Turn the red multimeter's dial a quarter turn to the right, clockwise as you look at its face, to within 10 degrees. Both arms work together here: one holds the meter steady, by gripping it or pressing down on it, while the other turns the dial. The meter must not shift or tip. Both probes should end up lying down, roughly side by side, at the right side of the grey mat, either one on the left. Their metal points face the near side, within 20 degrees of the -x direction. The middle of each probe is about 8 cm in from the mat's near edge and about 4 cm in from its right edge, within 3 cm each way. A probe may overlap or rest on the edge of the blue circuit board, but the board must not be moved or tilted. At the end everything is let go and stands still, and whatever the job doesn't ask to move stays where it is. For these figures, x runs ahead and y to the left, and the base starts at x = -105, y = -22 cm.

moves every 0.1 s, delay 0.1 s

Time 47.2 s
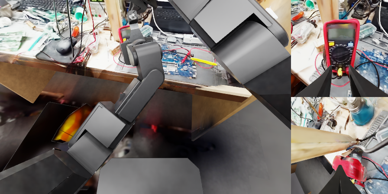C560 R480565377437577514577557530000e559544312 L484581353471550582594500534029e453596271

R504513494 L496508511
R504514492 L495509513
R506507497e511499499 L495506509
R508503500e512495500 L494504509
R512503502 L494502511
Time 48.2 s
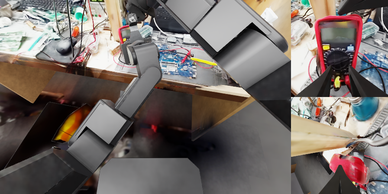C560 R478571374437576514576557531000e561546311 L484587359473552581595499532029e452596272

R509505500e511497500 L493502508e488492510
R509505500e511497500 L493499508500501503500
R512505502 L494500505
R511504502 L495499504
R511504502 L496498504
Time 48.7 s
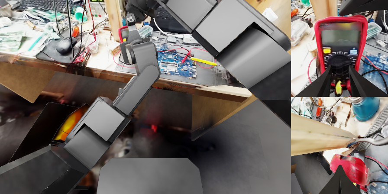C560 R478571374436576514576558531000e562545311 L483587360473552581594498533029e451594274

R511504502 L496498504
R511504502 L496498504
R509503502 L496499504
R506503501 L498500502
R504503501 L498501501
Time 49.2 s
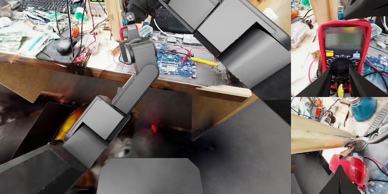C560 R479571374437576515576557531000e563545311 L482587361473551581595499532029e450594275

R504503501 L498501501
R504503501 L498501501
R504503501 L498501501
R503503500 L498501501
R503503500 L498501500
R502503500 L498501500
R502503500 L498500500
R502503500 L498501500
R502503500 L498500500
R502503500 L498501500
R502503500
R502503500
R502503500
R502503500 L498501500
R502503500 L498500500500499501495
R502503500 L498501500500499501495
R502503500 L499501500500499501494
R502503500 L498501500500499500494
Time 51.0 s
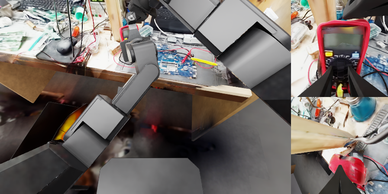C560 R480571374437576515576557531000e563545311 L483587361473551581595500532024e450594275

R502503500 L498501500500499500494
R502503500 L498501500500499500494
R502503500 L498501500500499500494
R502503500 L497501499500499500494
R502503500 L498501499500499500494
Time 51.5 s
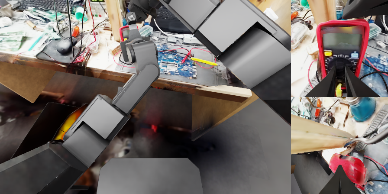C560 R480571374437576515576557531000e563545311 L483587362473551581595500532013e450593275

R502503500 L498500499500499500495
R502503500 L498500500500499500495
R502503500 L498500500500499500495
R502503500 L498500499500499500495
R502503500 L498500500498504506507
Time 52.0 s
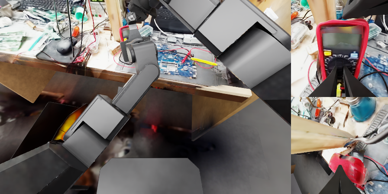C560 R480571374437576515576557531000e563545311 L483587362473551581595500532010e448593276

R502503500 L498500500496508513500
R501503499 L497499499495510517500
R501503499 L497500499495509517500
R501503499 L497499499495509516500
R501503499 L497499499495510516500
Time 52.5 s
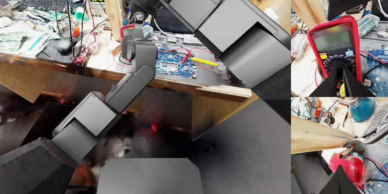C560 R480571374437576516576557531000e563545311 L483587362473552581595528514010e442590278

R500503499 L497499499496510516500e488498499
R500503499 L497499499496510516500e490499498
R500504498 L497498499496508515500
R499504498 L496497499496509515500
R499504498 L497499499495510516500
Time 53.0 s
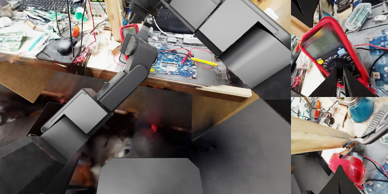C560 R481571375437576516576557531000e563545311 L483587362473551582583555493010e435587281

R499504498 L497499499495510516500e489495502
R499504498 L497498499495509516500e492496501
R499504498 L498498499496508515500
R499504498 L498498499495509516500
R499504498 L498498499495510516500
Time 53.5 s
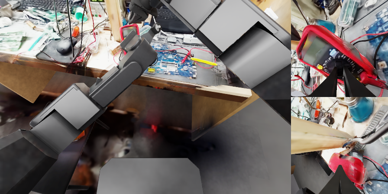C560 R481571375437576516576557531000e563545311 L483587362473551581561575473010e430583283

R499504498 L498498500496510516500e491492504
R499504498 L498498499496510516500e494494503
R499504498 L498498499495509515500
R499504498 L498498500495509516500
R499504498 L498497500496510516500
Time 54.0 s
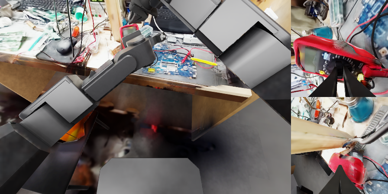C560 R481571375437576516576557531000e563545311 L483587362473551581531585457010e426578287

R499504498 L499498500496510516500e495491506
R499504498 L499498500498506510500e499497502
R499504498 L499498499
R499504498 L499498499501499500518
R499504498 L499498499501499500518
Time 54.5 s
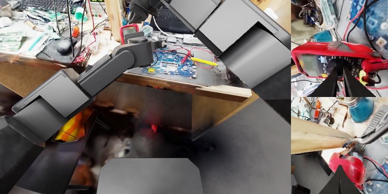C560 R481571375437576516576557531000e563545311 L483586362474551582515586451016e424575289

R499504498 L500500499500500501511
R499504498 L501502498
R499504498 L502502498
R499504498 L502502498
R499504498 L502502498
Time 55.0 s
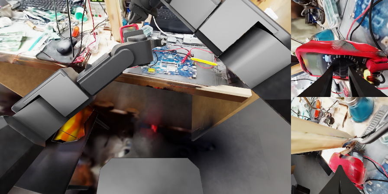C560 R481571375437576516576557531000e563545311 L482585363473551582516586452026e424575289

R499504498 L502502498
R499503498 L502501498
R499504498 L502501498
R499504498 L502501498
R499504498 L502501499
R499503498 L502501499
R499503498 L502501499
R499504498 L502501499
R499504498 L502501499
R499504498 L502501499
R499504498 L502501499
R499503498 L502501499
R499501500 L503499496
R498498502 L504497493
R498490504 L506494491501501499500
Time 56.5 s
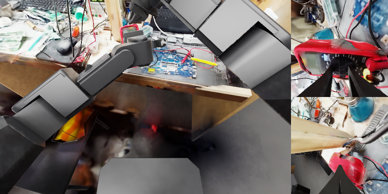C560 R481571374437577515576556531000e564545311 L481587361471551581514586451026e425576288

R496482506 L508489490503502499500e505510494
R501478504 L510484486508502500500e507514490
R506476500502499502500 L513483482510501499500
R514476497504499503500 L516482482510502499500
R517477498504499503500 L516482485510503499500
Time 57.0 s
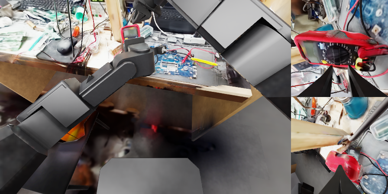C560 R487570375440579513578556527000e566543311 L482584355467541585510591460026e426581284

R511478496504498503500e520490499 L514485487508503499500e513517487
R500481497503498503500e510489501 L511488491504503499500e515519485
R501483498505498500500 L510492494501501495500
R499479499505499502500 L506486501503501496500
R500479498505498502500 L503486503503501497500e511509493
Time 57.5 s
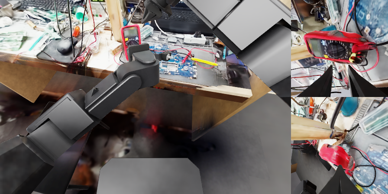C560 R494569373439578512578557527000e574542310 L485584351468536588507593464026e430587279

R501481499504498502500 L504486502502501497500e515512490
R500481499504499502500e508488501 L506491498501500495500
R499480499504499502500e508487501 L504492500
R502481500505498500500 L500494502e513511489
R498478501505498502500 L499496502e517515485
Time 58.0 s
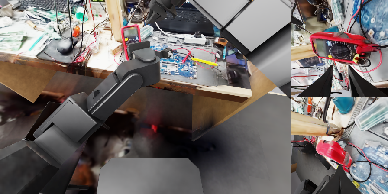C560 R498569372439578512578557526000e578542309 L485580352469533589507594467026e433590276

R494479501504498502500 L501501498499499496500
R491480501504498502500
R491480501504498503500 L498499501
R491480501504498503500 L498499501
R491480501504499502500
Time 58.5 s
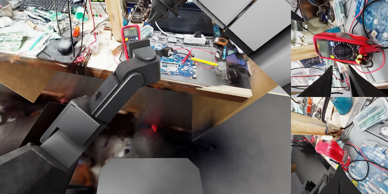C560 R498568372439578512578557527000e579541309 L485581351470535589510594467026e436592274

R492484501503499502500
R493489500502498502500
R496495499
R498498500
R498498500
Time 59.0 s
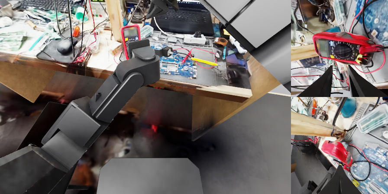C560 R498564373438577514577557529000e579540309 L486581351470535589510594467026e436593273

R498499499
R498499499
R498499499
R498499499
R498499499
R498499500
R498499500
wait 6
B497503500
B494507500
B490510500
B487512500
B485513500
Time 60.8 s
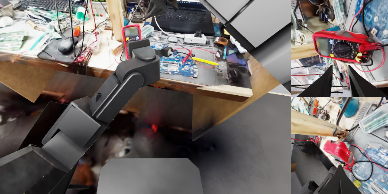C560 R496564372437577514577557529000e578540308 L485581351470535589510594467026e436593272

B484513500
B484514500
B484514500
B484514500
B485514500
